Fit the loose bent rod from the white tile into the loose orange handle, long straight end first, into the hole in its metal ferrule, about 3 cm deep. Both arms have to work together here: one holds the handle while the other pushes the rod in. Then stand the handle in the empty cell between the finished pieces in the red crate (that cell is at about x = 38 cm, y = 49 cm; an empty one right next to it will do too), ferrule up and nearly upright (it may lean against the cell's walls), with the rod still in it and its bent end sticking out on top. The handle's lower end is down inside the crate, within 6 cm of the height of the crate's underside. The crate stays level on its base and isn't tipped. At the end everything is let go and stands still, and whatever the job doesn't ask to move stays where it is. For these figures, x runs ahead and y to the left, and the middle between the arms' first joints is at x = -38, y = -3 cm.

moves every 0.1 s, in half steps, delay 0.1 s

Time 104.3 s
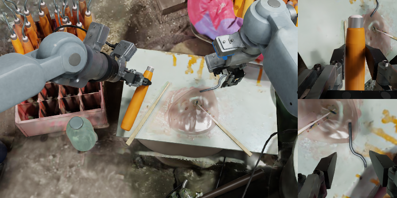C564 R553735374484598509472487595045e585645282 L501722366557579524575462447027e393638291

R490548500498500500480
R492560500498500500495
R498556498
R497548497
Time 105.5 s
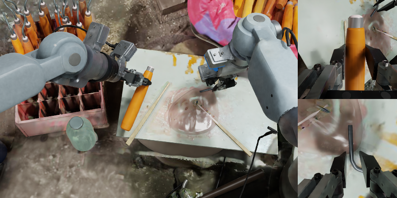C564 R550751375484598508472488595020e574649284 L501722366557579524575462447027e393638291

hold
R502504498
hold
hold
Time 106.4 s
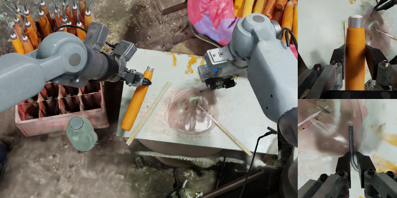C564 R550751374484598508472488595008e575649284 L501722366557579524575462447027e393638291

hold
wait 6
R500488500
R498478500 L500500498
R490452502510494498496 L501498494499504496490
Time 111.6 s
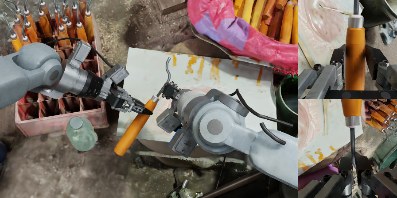C564 R513709356472569567421444525005e612646262 L504720343583555488530439427027e392632293

R494508491
R492508490
R492508490
R492510490
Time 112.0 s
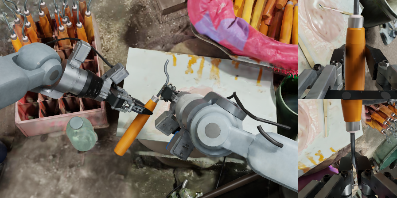C564 R512710354472569567421444525005e611647262 L504720343583555488530439427027e392632293

R492510490498498500496
R492510490
R490508490
R489508488
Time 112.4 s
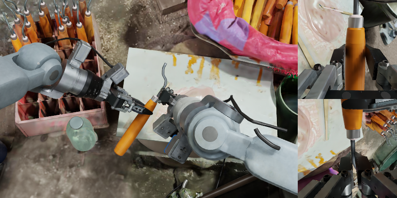C564 R511712353472569566421444525005e611648262 L504720343583555488530439427027e392632293

R491508488
R494510489
R494508493
R497504497
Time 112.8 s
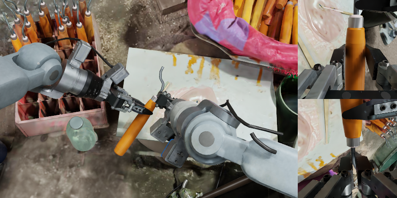C564 R509713351472569566421444525005e610649262 L504720343583555488530439427027e392631293

hold
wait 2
L500502500494508510506
L498502498490516521500
L504496507493520522500
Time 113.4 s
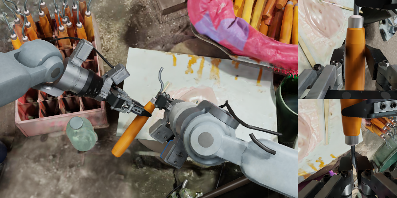C564 R509713351472569566421444525005e610649262 L503721342579559482531437428027e395630295

L501498506493520522500
L501498506493520522500e570454550
L501498506491520524500e581446552
L497498507491520524500
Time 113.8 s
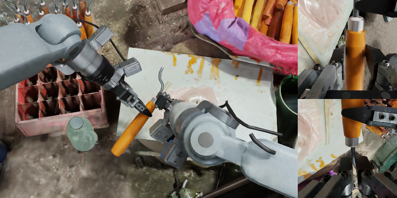C564 R509713351472569566421444525005e610649262 L503721342564569467530437428027e407624304

L497498507493520522500
L499498506493518522500
L500498508491518524500e609464531
L500498508495510515500e574472521
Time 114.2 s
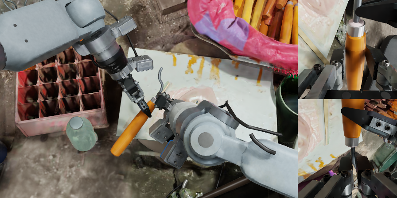C564 R509713351471569566421443525005e610649262 L503721341546576453530437428027e423618312

L500498510
L497500505
L497500505
L497500505
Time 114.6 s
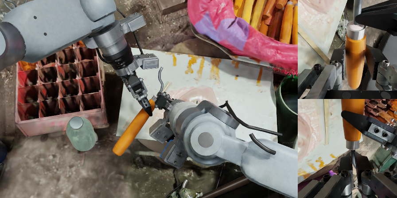C564 R509713351471569566421443525005e610649262 L503721342541577451531438428027e431615314

hold
hold
hold
R502498498498498500522 L498502502502500500490
R503496495498498500522
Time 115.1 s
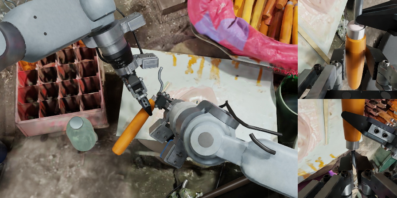C564 R509713351471570566421444525007e611649262 L503721343541577451531438428027e432615314

R511474485502500500516
R515454474 L505498495e526478505
R525432464 L497482503502498500490e513456501
R534422458 L478474513507494505490
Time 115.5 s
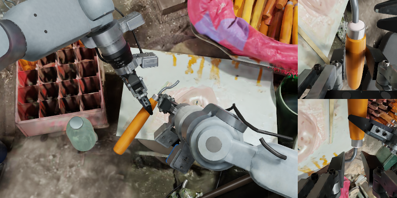C564 R512709346472571565421445526025e615646259 L503720343542577452531438428027e431612313

R541420462 L466448530515480501490
R546424465 L457432536521470502490
R544442476e538480449 L444418545529462502490e404388443
R537456484e529488453 L432420546534458505490
